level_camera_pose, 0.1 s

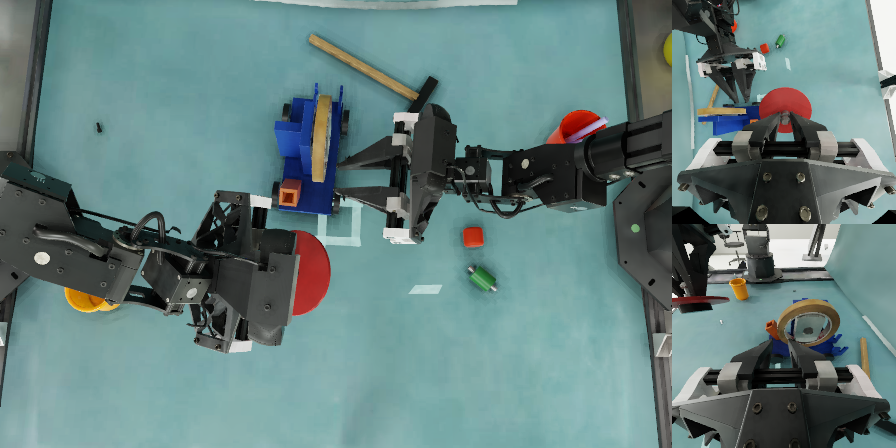R 21 698 204, -93 36 10, 10 -1 99, 25. L -49 633 81, 57 82 8, -13 19 -97, 15. Camera 782, 1 98 21, 100 -1 0
R505674301407536510510499599025 L488658270557582508487519403015

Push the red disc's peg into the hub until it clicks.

R510671303407535510510498599024 L483654278572570504489518402000
